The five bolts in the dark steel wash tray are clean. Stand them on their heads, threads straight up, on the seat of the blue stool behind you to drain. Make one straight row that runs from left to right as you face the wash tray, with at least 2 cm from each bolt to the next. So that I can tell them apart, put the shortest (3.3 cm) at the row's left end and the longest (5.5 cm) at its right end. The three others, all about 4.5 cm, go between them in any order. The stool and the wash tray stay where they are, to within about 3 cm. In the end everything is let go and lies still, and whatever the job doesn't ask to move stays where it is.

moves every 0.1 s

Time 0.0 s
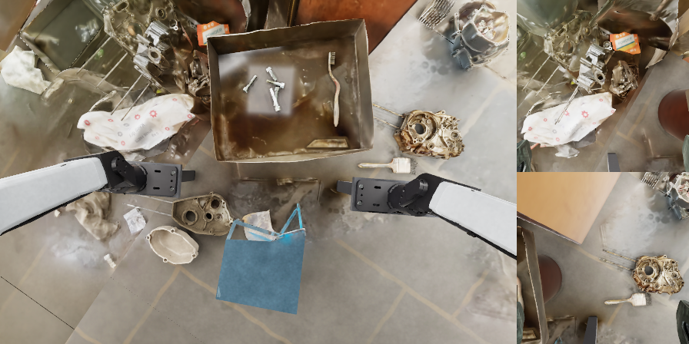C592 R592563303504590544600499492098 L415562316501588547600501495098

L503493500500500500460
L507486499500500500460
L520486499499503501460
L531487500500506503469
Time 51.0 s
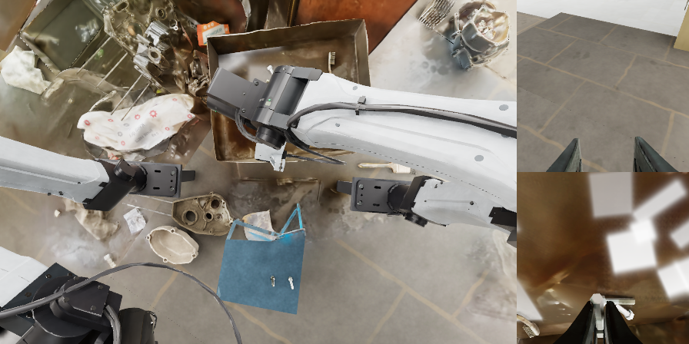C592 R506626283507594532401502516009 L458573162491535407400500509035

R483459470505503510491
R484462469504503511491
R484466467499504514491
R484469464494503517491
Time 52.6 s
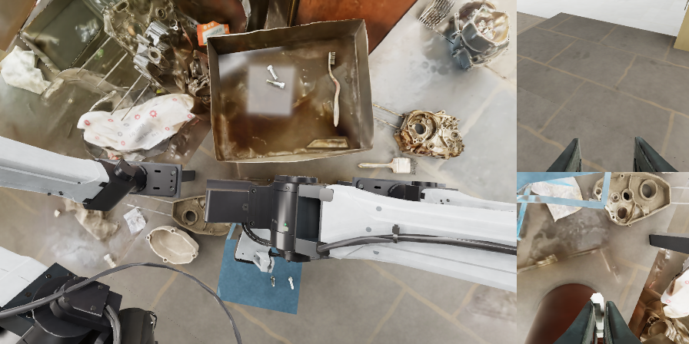C592 R491622228475594477405480522009 L458573162491535407400500509035

R496497450478498507491
R497499451477497505491
R498502451477497503491
R499506452477497501491
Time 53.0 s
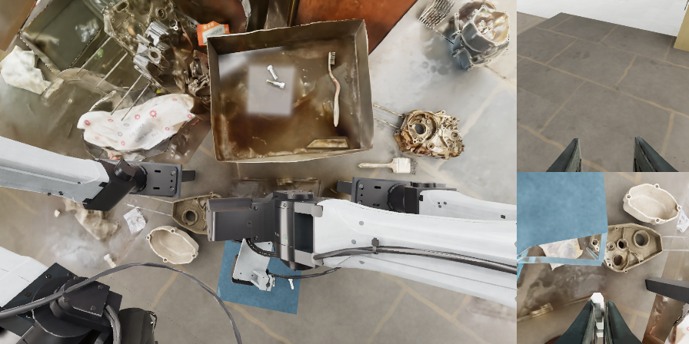C592 R488625213469585457405478524009 L458573162491535407400500509035

R500508452477496500491
R500508453477496500491
R501509453477495499491
R503509454477494497491
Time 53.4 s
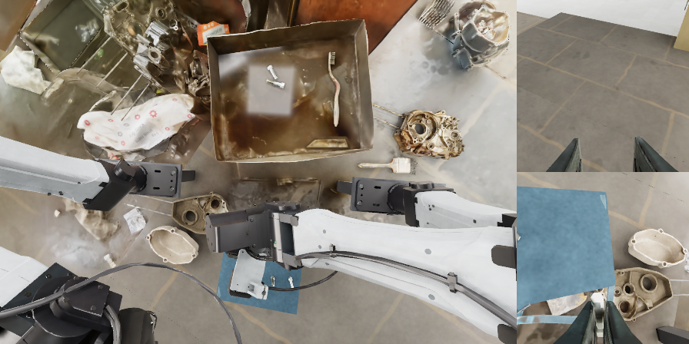C592 R485631199469572438405480524009 L458573162491535407400500509035

R504511455477494496491
R503511457477493496491
R504513459477493495492
R505514460478492495492
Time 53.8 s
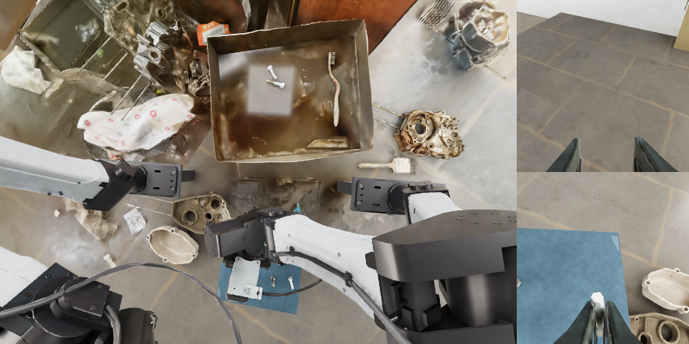C592 R482639186474557422403485521009 L458573162491535407400500509035

R505516463478492494492
R504517464478491494492
R501518469479491494492
R498516473481491495492
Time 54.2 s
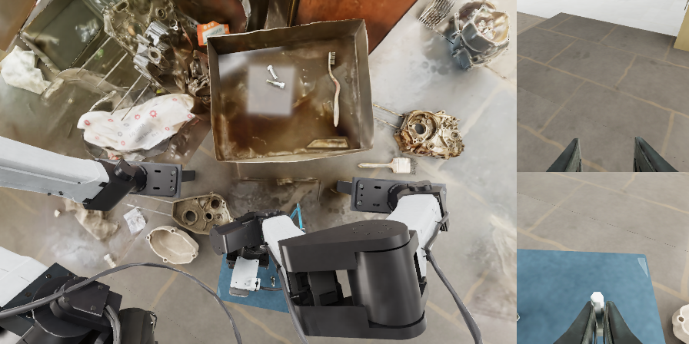C592 R484650178482543412402492517009 L458573162491535407400500509035

R497504481486493497492
R498502486491495498492
R495501488494496501492
R493500490496497502492
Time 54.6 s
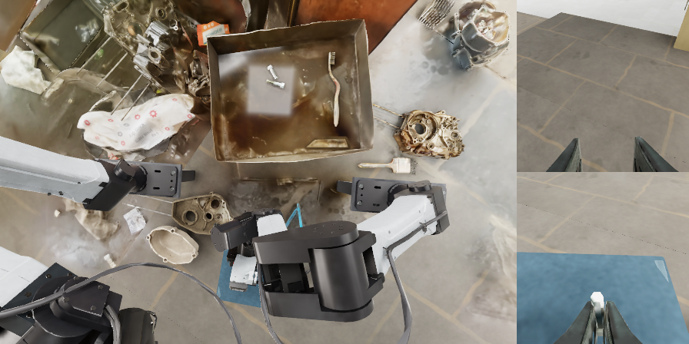C592 R484658174488535407401499513009 L458573162491535407400500509035

R494502493497498502492
R493499494498499502492
R492499495498499502492
R493498495498499502492
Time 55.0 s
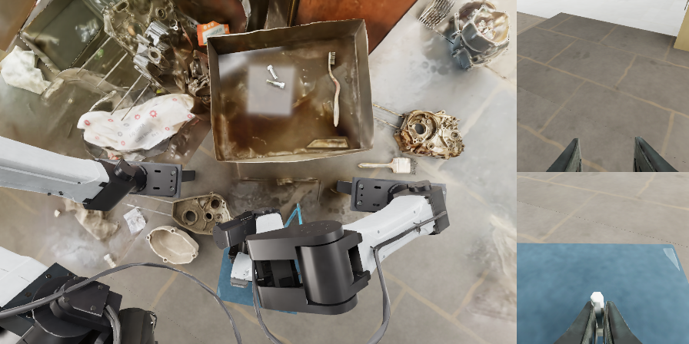C592 R485662173489534407401502512009 L458573162491535407400500509035

R492495495498499503492
R492494495498499503492
R493497495
R493500496500499502492
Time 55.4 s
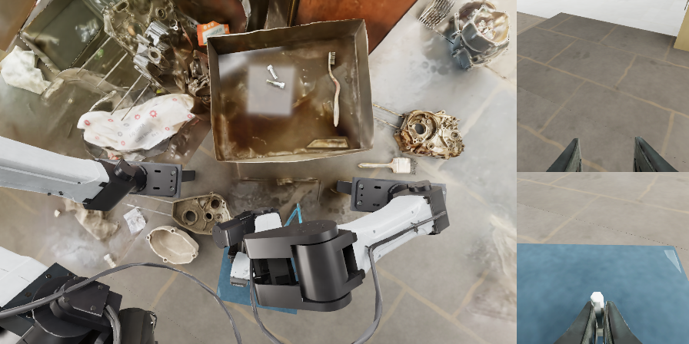C592 R484663173490532406401502511009 L458573162491535407400500509035

R494502497
R494502498
R495502498
R495502499502501502492
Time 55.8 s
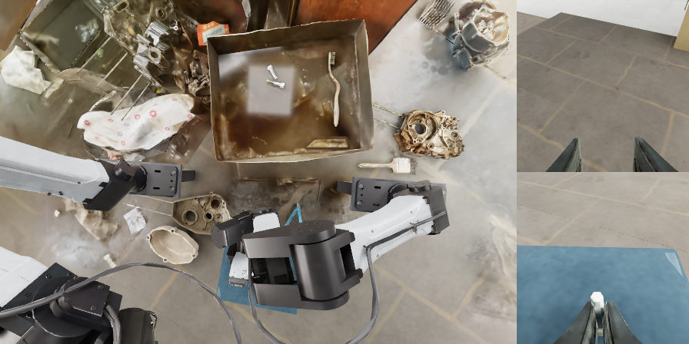C592 R484663172491531405400502510009 L458573162491535407400500509035

R495502499503502502492
R495502499503502502492
R495502499503502502492
R495502499502502502492
R495501499
R496501499
R496501500
R496501501
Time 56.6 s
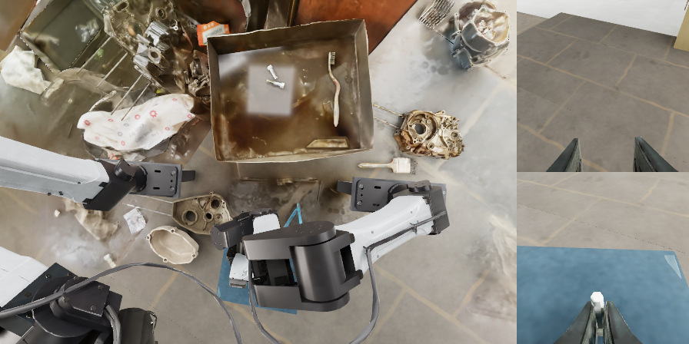C592 R484663172491531405400501510009 L458573162491535407400500509035

R497501501
R497501501
R497501501
R498501502
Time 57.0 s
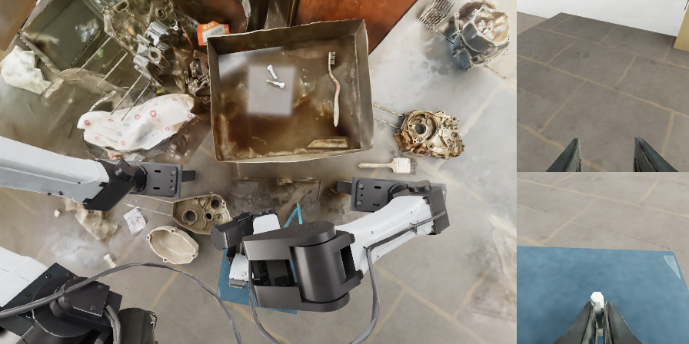C592 R484663171491531406400500510009 L458573162491535407400500509035

R498501502
R498501502
R498501501
R498501501
R498501502
R498501501
R498501501
R498501501
R499501501
R499500501
R499498501
R497498504
R496498506
R496501505
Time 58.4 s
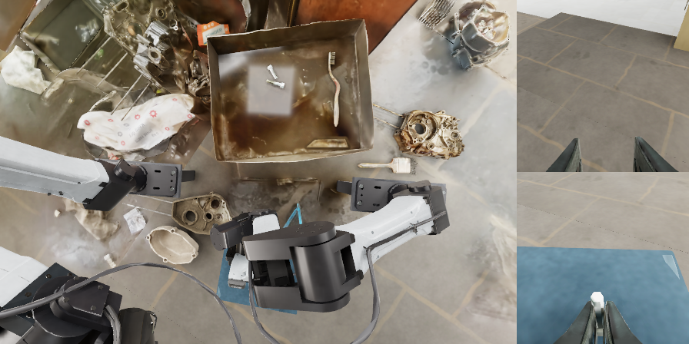C592 R483663171491532406401501510009 L458573162491535407400500509035

R497505504
R498505504
R500505504
R501505504
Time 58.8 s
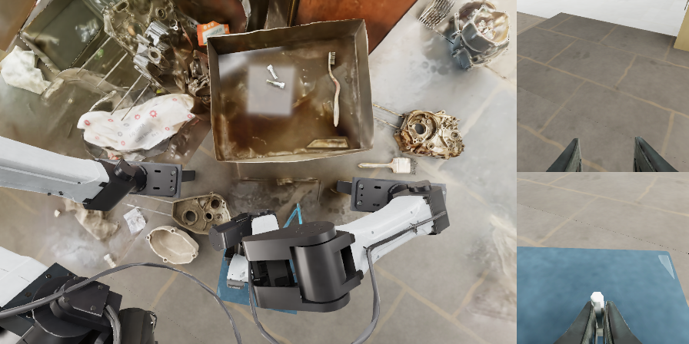C592 R482663171490532406401500511009 L458573162491535407400500509035

R502505504
R502505504500499499527
R502505504500499499527
R503501503499498500518
R501488498495496502500
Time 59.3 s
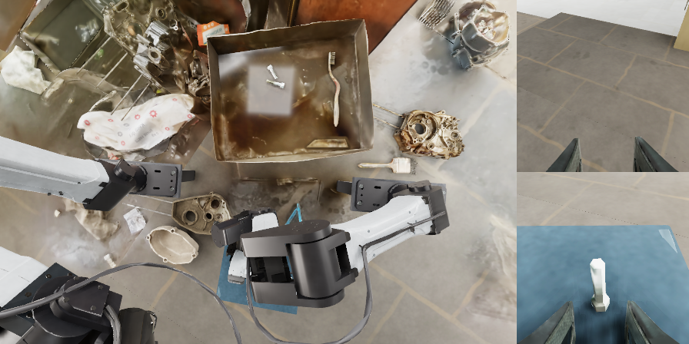C592 R482668173487538408401501514034 L458573162491535407400500509035

R501486497495496502500
R501486496495496501500
R501486501495498500500
R501487506496500500500
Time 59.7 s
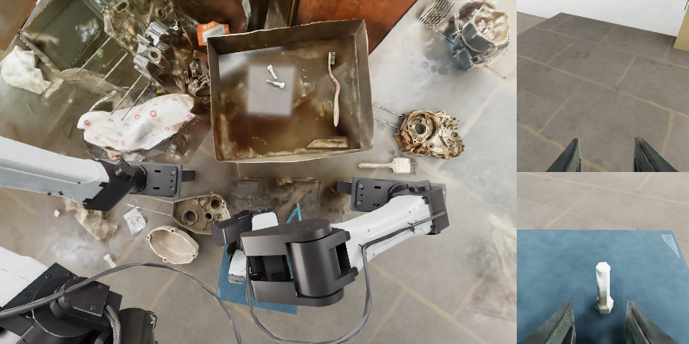C592 R483667174489535407401502512034 L458573162491535407400500509035

R500486511498502500500
R502485514499503499500
R503473517499504500500
R503463519498505502500
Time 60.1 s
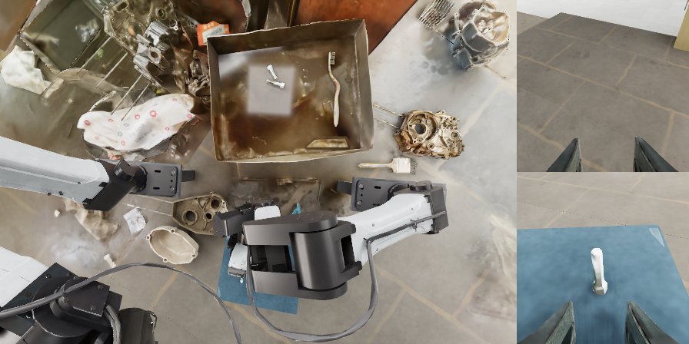C592 R483663179485535407402503517034 L458573162491535407400500509035

R502456521502510499500
R503455521505514495500
R504453526508518491500
R504455533510521489500
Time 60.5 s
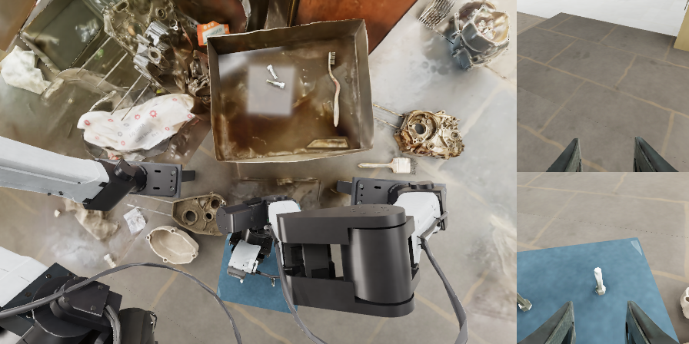C592 R485648187475540412405507530034 L458573162491535407400500509035

R505456542511523489500
R507458548511523489500
R509462552511523489493
R511466554511522490493
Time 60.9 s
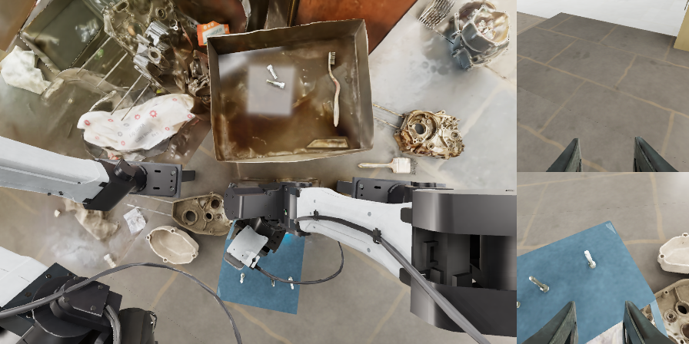C592 R488633202463554424416516552030 L458573162491535407400500509035

R511473549510520492500
R511480545509517493500
R512485540509515493500
R511487540509514493500
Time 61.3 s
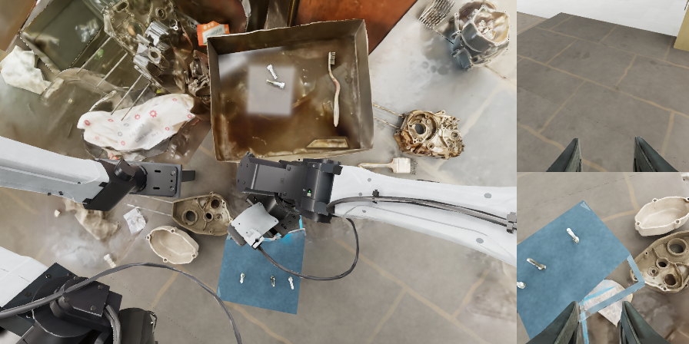C592 R493626217457564436430522568028 L458573162491535407400500509035

R507484541509513495500
R502481543509513496500
R500480545510512497500
R500481545510512497500
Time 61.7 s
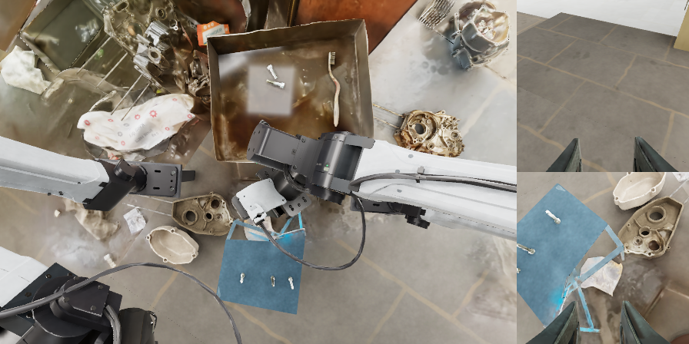C592 R497622229456572445442524578028 L458573162491535407400500509035

R501483545510512497500
R501484546510511496500
R501485547510511495500
R500486547510511495500
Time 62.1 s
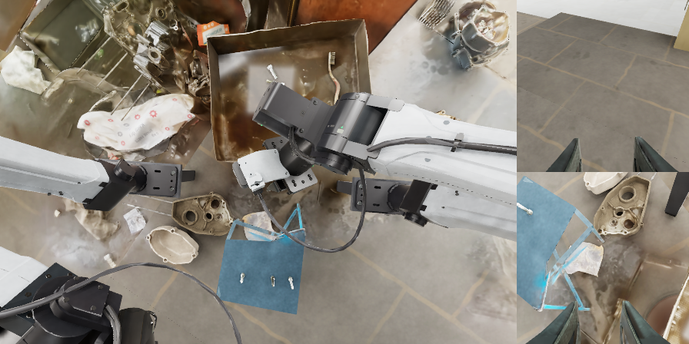C592 R499617245455579458458523588028 L458573162491535407400500509035

R500491547510511494500
R501495547509512492500
R502498547508512491500
R501500548508512490500
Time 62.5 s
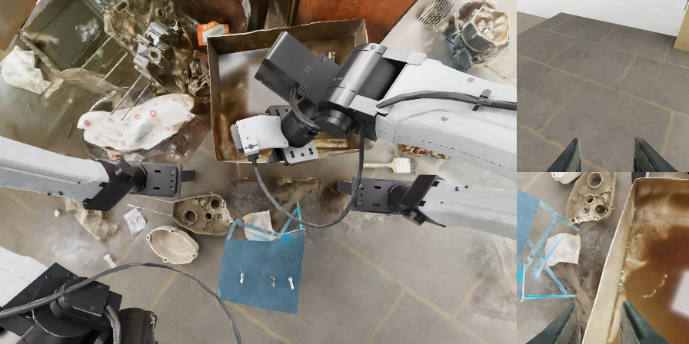C592 R499614259457585469471519594028 L458573162491535407400500509035

R500500549508512490500
R500501549508513489500
R500503548508515487500
R500504548508518485500
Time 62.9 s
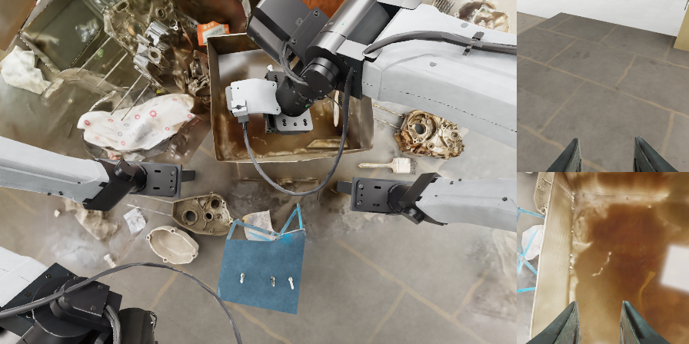C592 R499614274464591480486516598028 L458573162491535407400500509035

R499507549508520484500
R499509550509521483500
R499512549509522482500
R500514548509522481500
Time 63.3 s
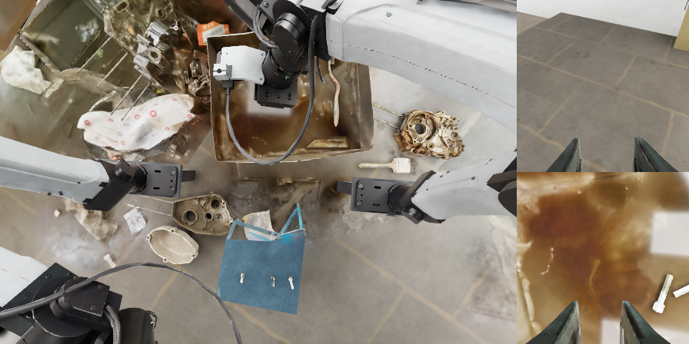C592 R497617289477597492506510599028 L458573162491535407400500509035

R501511535507517486500
R502513531507516488500
R501513528507515488500
R500515528506514488500
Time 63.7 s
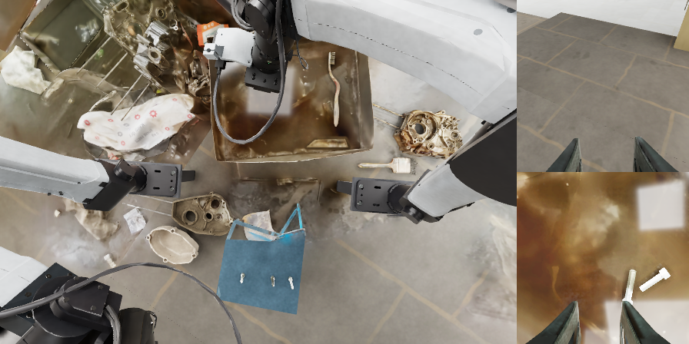C592 R496620298488599499520503598028 L458573162491535407400500509035

R502512520505511490500
R502512515504508494500
R502511513504506496500
R501512512503504497500
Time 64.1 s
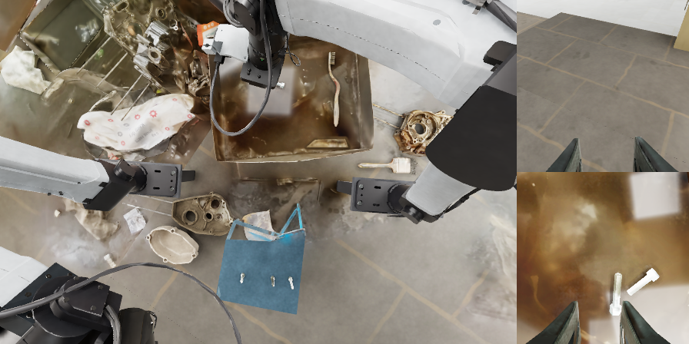C592 R496624301493600501526501597028 L458573162491535407400500509035

R500513511503503497500
R500511510503503498500
R499510510503503498500
R500511509502503498500
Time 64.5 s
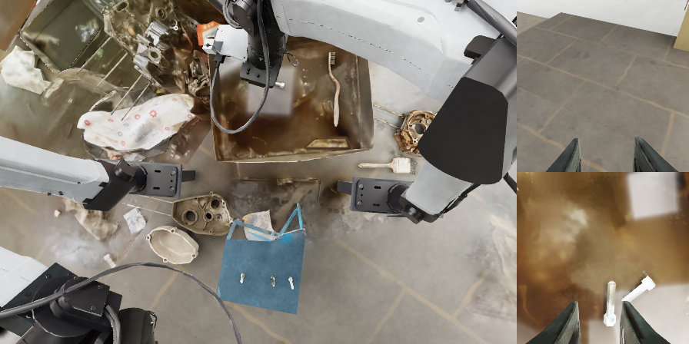C592 R496627302494600502527500596028 L458573162491535407400500509035

R501512508502503498500
R500509508502503498500
R501506506502502498500
R501505505502502498500
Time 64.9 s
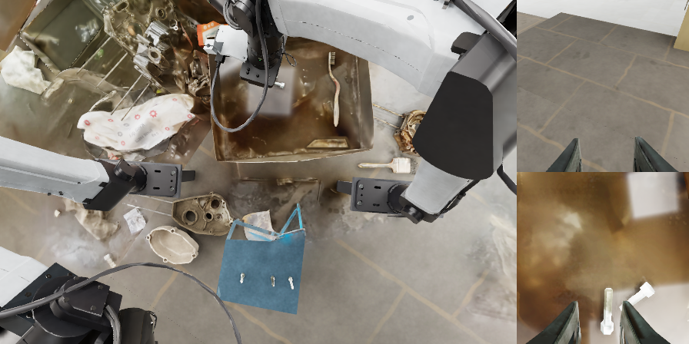C592 R496628303494600502527500596028 L458573162491535407400500509035

R501504505502502498500
R501503505502502498500
R501503505502502498500
R501503505
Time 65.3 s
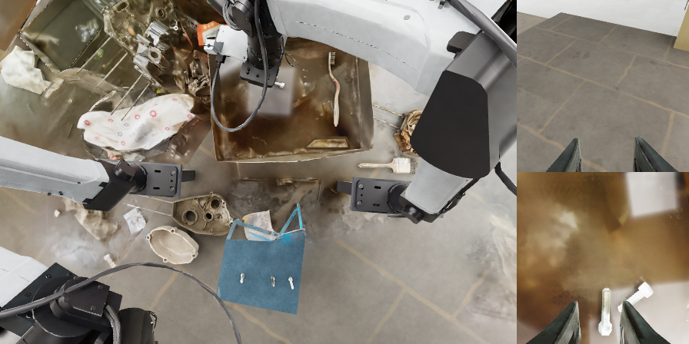C592 R496629304495600502528499596028 L458573162491535407400500509035

R500501503
R500500502
hold
hold
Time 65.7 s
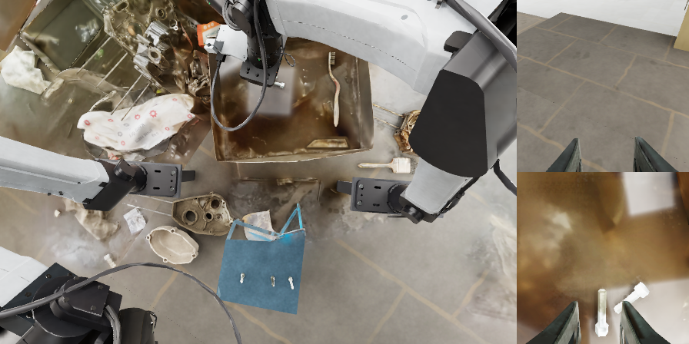C592 R497629304496600504529498596028 L458573162491535407400500509035

hold
hold
R496507502499501500472
R493514504498503499472
R495514503498503498492
